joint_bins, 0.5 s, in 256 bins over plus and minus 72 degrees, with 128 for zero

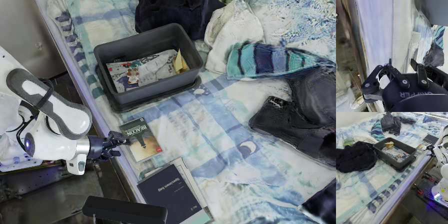R joints -33 -25 -14 -171 97 153 -52, 305 -231 52, 73 -1 -69, 68 10 72, 60. Camera 252 -745 1173, 20 45 -87, 92 -40 0

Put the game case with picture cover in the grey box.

130 128 125 128 128 129 128 174
